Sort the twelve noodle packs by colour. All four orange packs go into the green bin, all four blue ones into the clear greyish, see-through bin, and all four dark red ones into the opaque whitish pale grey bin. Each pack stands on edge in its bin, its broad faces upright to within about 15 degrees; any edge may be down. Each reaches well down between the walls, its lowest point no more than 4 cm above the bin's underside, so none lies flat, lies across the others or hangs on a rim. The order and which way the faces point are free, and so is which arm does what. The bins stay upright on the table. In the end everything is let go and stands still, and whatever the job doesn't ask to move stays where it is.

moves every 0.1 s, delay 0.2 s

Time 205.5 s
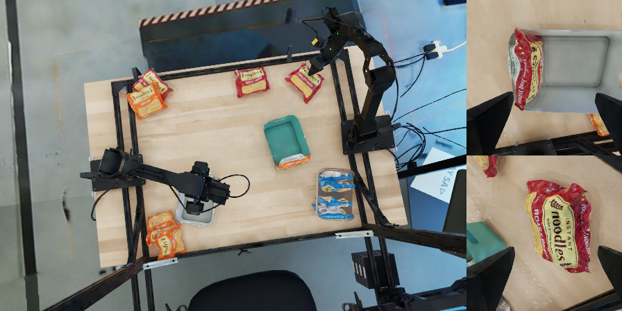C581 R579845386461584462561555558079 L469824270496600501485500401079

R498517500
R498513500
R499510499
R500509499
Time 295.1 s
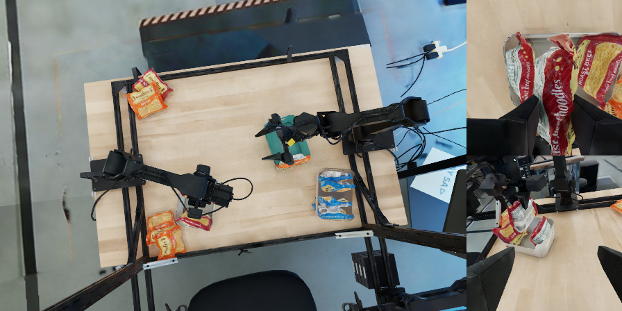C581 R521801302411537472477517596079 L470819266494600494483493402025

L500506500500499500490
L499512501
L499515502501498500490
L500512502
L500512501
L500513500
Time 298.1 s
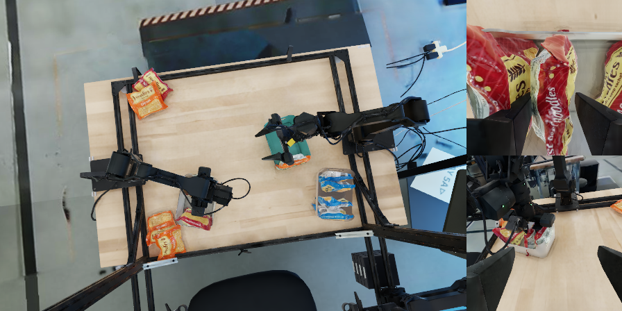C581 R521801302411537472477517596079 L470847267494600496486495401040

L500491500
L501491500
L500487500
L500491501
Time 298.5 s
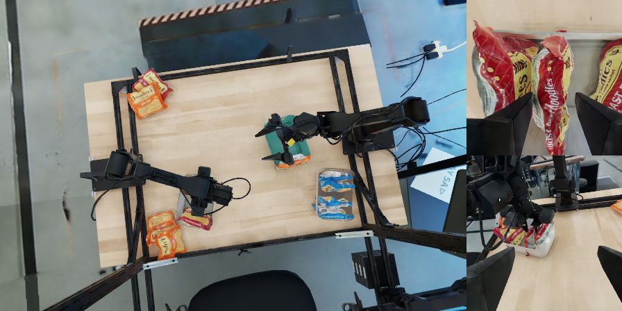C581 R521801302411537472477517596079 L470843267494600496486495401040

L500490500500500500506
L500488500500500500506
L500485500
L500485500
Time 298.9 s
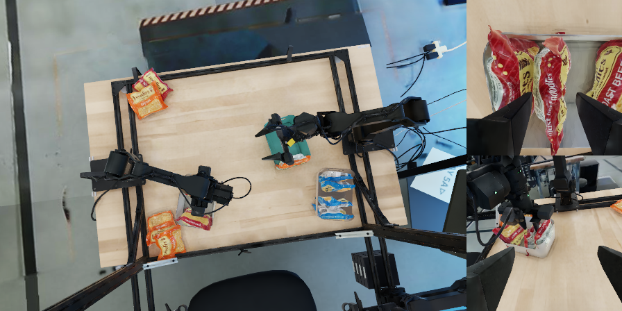C581 R521801302411537472477517596079 L470839267494600495486495401043

L500485500
L500485500
L500485500
L500485500
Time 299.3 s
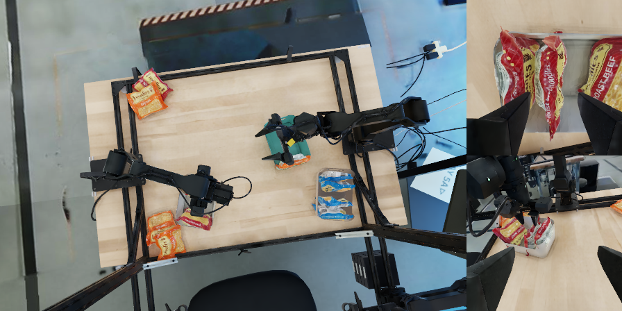C581 R521801302411537472477517596079 L470833267494600496486495401045

L500485500
L499485500500500500535
L500485499500500500535
L500485500500500500523
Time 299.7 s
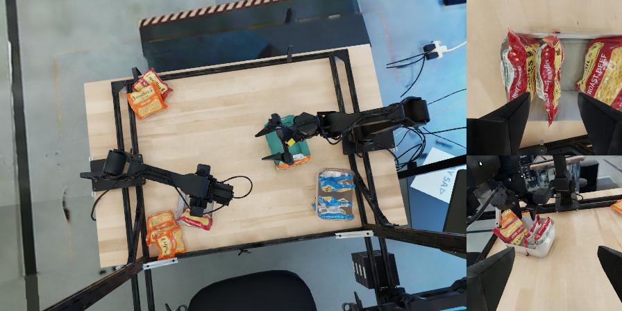C581 R521801302411537472477517596079 L470827267494600496486495401051

L500485500500500500505
L499485500
L500487500
L500492500
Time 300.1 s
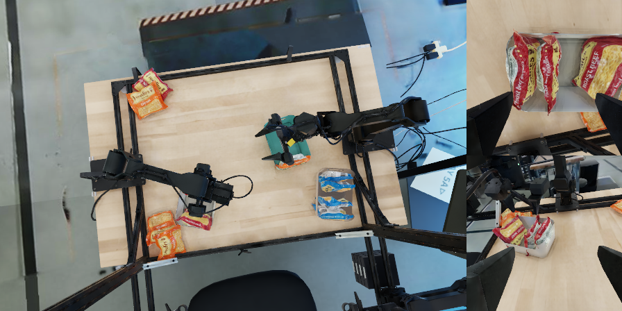C581 R521801302411537472477517596079 L471821267494600496486495401079

L500498500
hold
hold
hold
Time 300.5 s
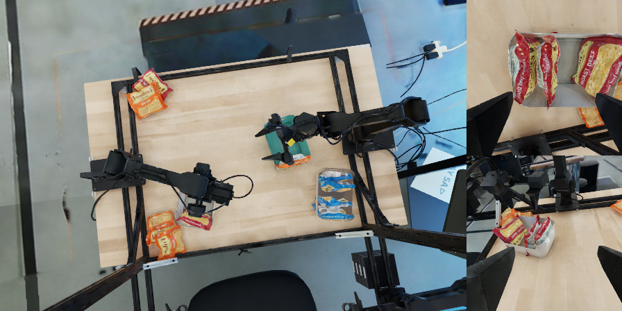C581 R521801302411537472477517596079 L471818267494600496486495401079

hold
L500502506501499499500
L502506524506496498500
L502510547512493496500
L498514568517490495500
L489516583521488496500
L478516590524486498500
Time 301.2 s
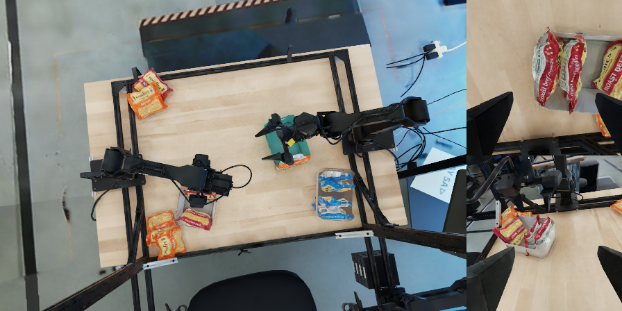C581 R521801302411537472477517596079 L471821280497600506493506400079

L467514590526484499500
L457512583526484502500
L451508570524485504500
L452506555520487505500
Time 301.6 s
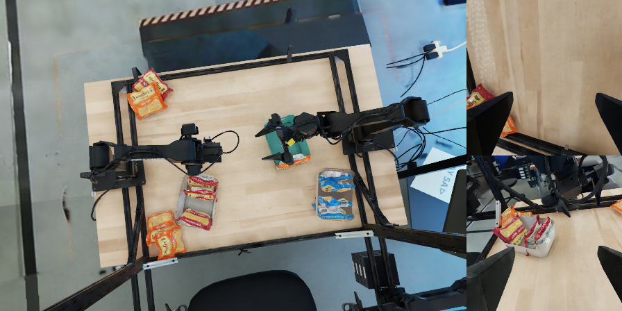C581 R521801302411537472477517596079 L461827315495592538512538408079

L460504539515489504500
L475502522509493503500
L490500508503498501500
L498500501
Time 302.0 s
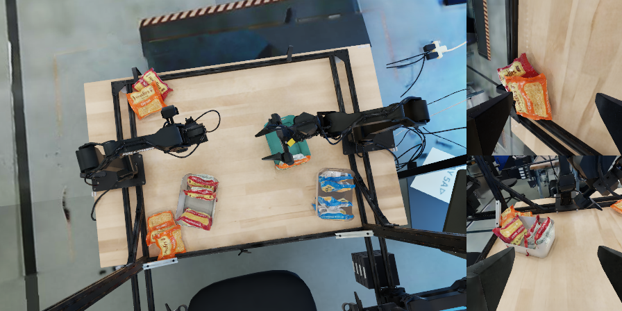C581 R521801302411537472477517596079 L444830334482580558523560424079

hold
hold
hold
hold
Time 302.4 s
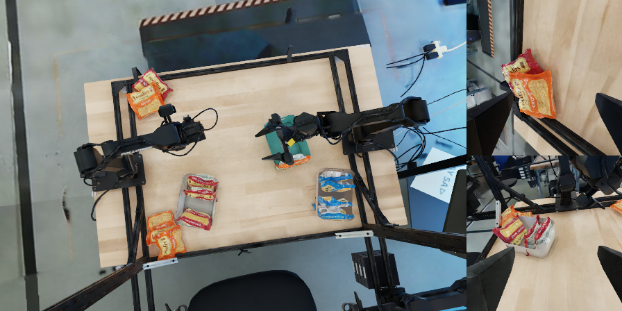C581 R521801302411537472477517596079 L442830336482579559523562425079

L495502505502498501500
L479509515507495503500
L461517523512491506500
L448520524514488507500
L449517518513489508500
L464510511509492506500
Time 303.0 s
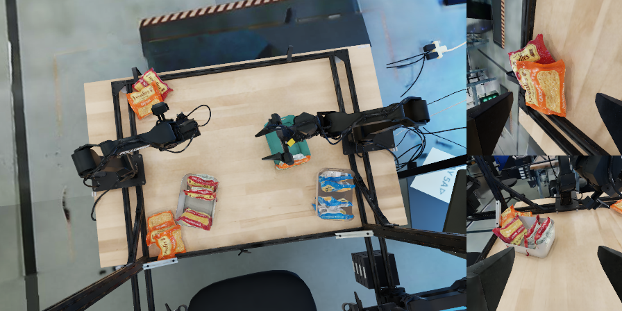C581 R521801302411537472477517596079 L432834342473571565526571434079

L484504504504497503500
L497501501
hold
hold
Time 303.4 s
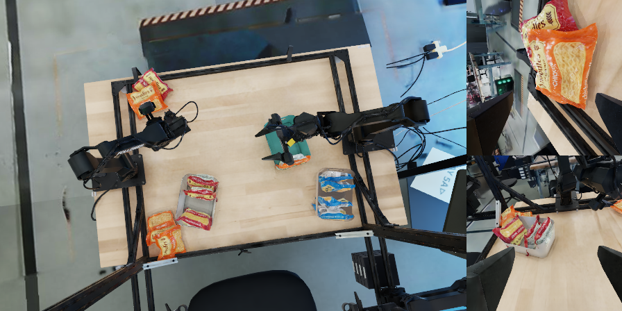C581 R521801302411537472477517596079 L420838345462562569526579444079

hold
L498499501496499499500
L494496504488496498500
L491491506482495495500
L493491505485497495500
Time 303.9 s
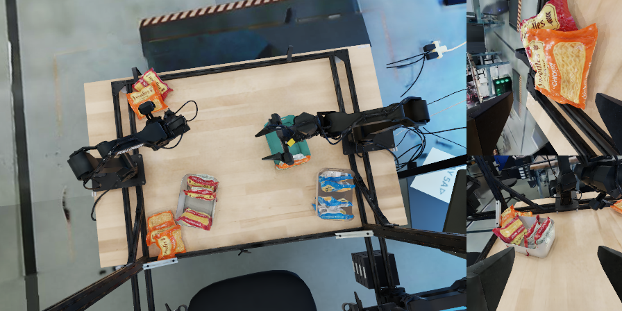C581 R521801302411537472477517596079 L419837346462565566528576442079

L497496502492499497500
L499498501
hold
hold
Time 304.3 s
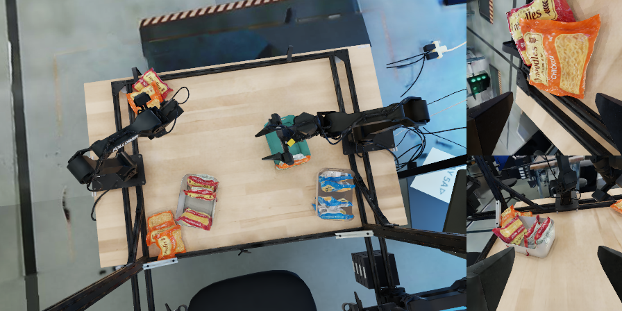C581 R521801302411537472477517596079 L417835347463577553534564431079

hold
hold
L500501501499500499500
L497505503494499497500
L495509506488499493500
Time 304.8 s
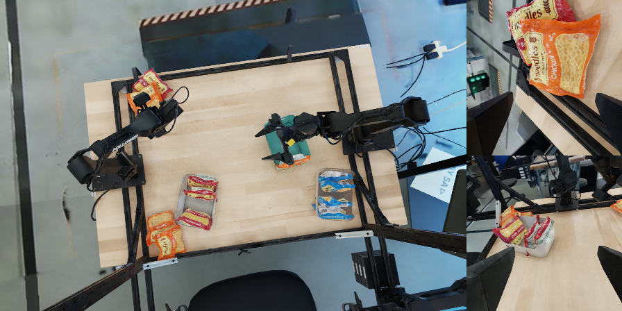C581 R521801302411537472477517596079 L417835347463577552534563431079

L494511509485499489500
L494510512485500485500
L494506515487501482500
L493503517490503482500
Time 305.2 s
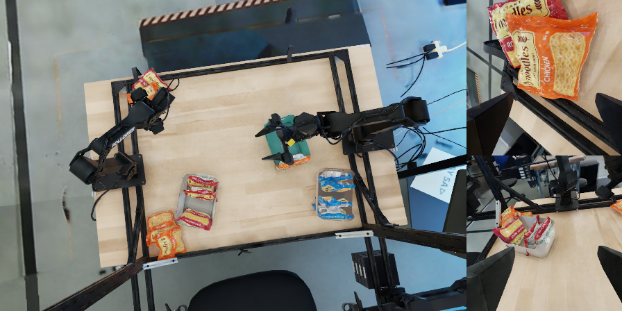C581 R521801302411537472477517596079 L415839350472588538542547422079

L494499517494504483500
L494497515498503486500
L496497510500502491500
L498499505500501497500
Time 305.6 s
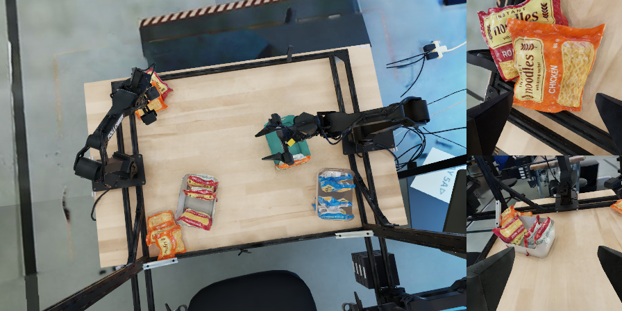C581 R521801302411537472477517596079 L412839356496596527549526416079

hold
hold
hold
hold
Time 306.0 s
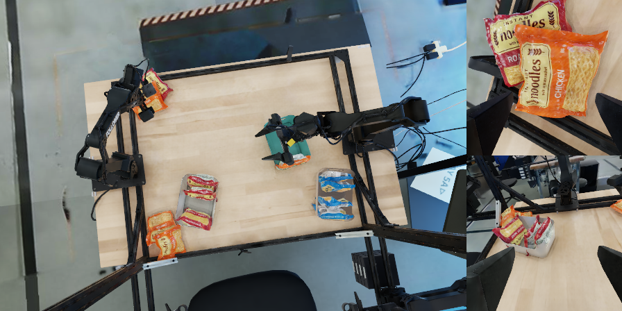C581 R521801302411537472477517596079 L412839358502596527549523416079

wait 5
L499506501499500499478
L498512501498500499478
L498513501498500499485
L499511501
